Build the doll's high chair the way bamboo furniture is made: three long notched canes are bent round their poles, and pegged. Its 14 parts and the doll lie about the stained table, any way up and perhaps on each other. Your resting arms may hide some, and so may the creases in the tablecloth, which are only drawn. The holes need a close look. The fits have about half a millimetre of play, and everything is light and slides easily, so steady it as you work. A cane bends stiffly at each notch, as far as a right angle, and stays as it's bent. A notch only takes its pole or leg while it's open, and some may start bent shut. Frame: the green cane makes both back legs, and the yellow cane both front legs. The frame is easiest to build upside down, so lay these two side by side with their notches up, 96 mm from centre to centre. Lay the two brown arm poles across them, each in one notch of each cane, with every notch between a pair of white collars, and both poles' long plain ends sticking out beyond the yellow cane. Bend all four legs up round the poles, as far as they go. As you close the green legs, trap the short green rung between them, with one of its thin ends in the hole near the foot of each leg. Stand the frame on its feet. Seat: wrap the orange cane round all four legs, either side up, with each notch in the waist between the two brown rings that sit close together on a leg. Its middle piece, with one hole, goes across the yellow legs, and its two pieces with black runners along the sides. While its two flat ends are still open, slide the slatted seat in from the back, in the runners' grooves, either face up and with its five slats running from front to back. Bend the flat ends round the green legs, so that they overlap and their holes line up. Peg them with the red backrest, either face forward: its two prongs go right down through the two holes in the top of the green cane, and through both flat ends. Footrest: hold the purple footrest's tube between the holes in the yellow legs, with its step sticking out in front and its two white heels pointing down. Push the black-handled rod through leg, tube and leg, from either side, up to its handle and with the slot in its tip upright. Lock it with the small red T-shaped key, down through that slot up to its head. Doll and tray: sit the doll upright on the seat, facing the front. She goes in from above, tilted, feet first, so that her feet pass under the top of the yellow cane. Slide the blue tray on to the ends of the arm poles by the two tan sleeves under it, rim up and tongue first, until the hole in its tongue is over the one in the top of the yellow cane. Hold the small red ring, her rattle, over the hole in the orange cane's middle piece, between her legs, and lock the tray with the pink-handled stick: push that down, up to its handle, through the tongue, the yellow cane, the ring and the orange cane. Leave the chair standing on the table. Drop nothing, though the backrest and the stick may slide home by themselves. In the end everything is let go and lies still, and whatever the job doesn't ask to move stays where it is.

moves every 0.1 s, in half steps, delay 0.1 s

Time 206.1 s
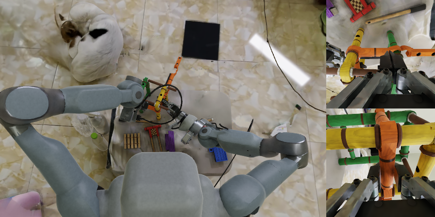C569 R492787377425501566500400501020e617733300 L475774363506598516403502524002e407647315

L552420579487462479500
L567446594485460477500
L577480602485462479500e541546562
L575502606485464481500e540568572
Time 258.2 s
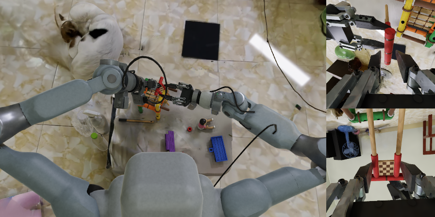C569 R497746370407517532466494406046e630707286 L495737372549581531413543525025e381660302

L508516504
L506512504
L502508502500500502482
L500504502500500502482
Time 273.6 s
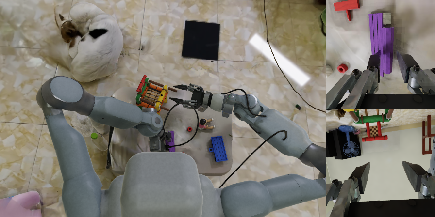C569 R508744367407517532466494406056e634704276 L504812331523597500403523495026e417680336

L500508500502498502481
L500504500502498502481e498510502
L500502494498502500488e494510500
L498504494498502500490
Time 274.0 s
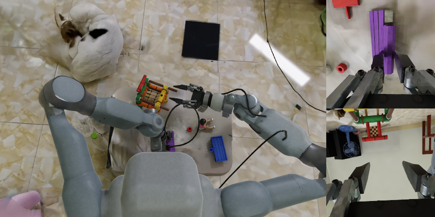C569 R508744367407517532466494406056e634704276 L504812332523597501403523495018e417681337

L498504496500500500491
L498504496500500500491
L498504494
L498504496
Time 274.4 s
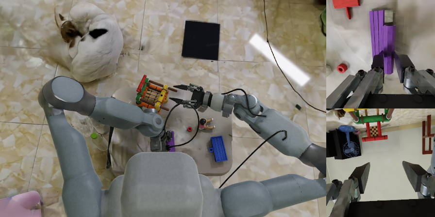C569 R508744367407517532466494406056e634704276 L504812332523597501403523495017e416681336

L498504496
L498504496
L498504496
L498504496
L498504496
L498504496
R499508490490502501500 L498496496
R499516480480504501500 L498486496
R498534454458506504495 L496464496500500498490
R497546438440510507495 L498446500500500494490
R496556428433510509481 L479424511508500470490
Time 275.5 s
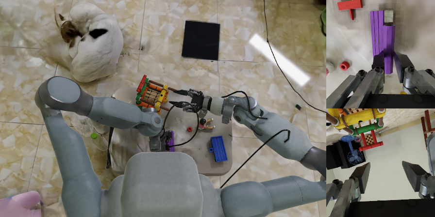C569 R508750359408523531462466414053e635704273 L504806331525597501403525494016e407679330

R496556426433510509483 L461410520517500449490e306502384
R496558426432510507474 L435408513515496445490e282526335
R496554424431510509482 L438404503513498443490
R496552426435510509484 L447410511513496441490
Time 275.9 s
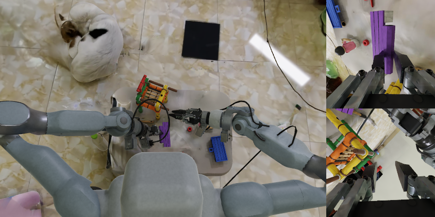C569 R507761344408531525460427445024e635704268 L494785337561578512421561501016e377682306

R498554428436512507491 L457418518513494441490
R497540446452508504495 L485448521513494445490
R498528462470504502500 L509470526515494447490
R499512484486502501500 L517500511508498464490e503532516
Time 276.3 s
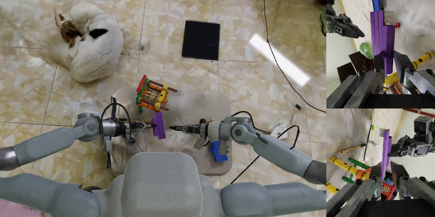C569 R506769333408536519461411476016e636704265 L492770341588543521455589509016e360692282

R500506492 L518518507503498480490e510524535
L516510505503500490490
L502508498
hold
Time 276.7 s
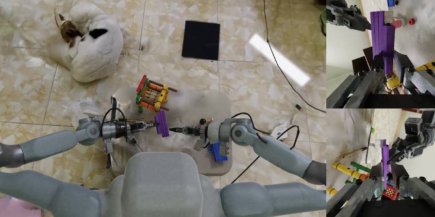C569 R507770333408536518461411478016e636704266 L494772342591535523462592510016e361695285

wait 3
R488506503500500502500
R480508505
R478510505500498504500
R484508507
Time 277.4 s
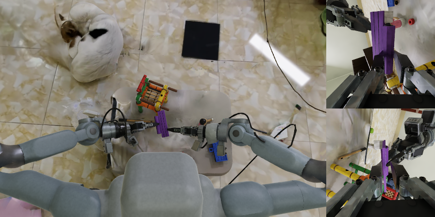C569 R503770333408534518462410478016e635705268 L494772342591535523462592510016e361695285

R492508506
R494506504
R490506503
R486506503
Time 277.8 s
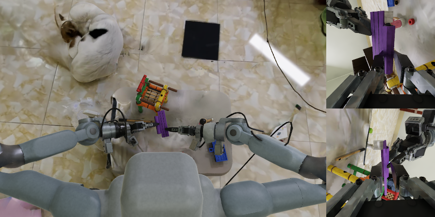C569 R501771334408534517463410478016e635706272 L494772342591535523462592510016e361695285

R486506503
R490506503
R496504502500500500484
R500504502500500500484
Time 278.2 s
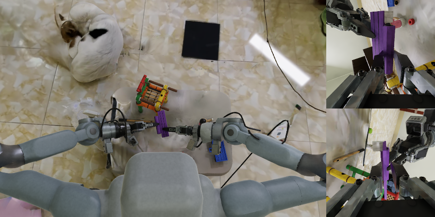C569 R499772334408534517463410478008e634707274 L494772342591535523463592510016e361695285

R500502502500500500492
hold
hold
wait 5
L502500500500500500514
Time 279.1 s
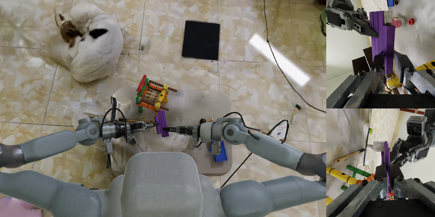C569 R499772334408534517463410478005e634707274 L494772342591535523462592510016e361695285

L502500500500500500511
L500500500500500500508
hold
hold
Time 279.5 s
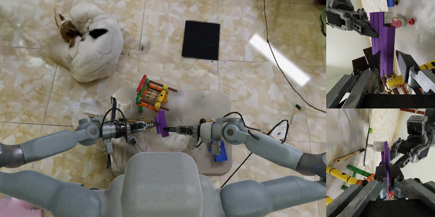C569 R499773334408534517463410478005e634707274 L494772342591535523462592510026e361696283

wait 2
L492496498
L482494495
L464486492
L450480489
R501496482498502502496 L460482494
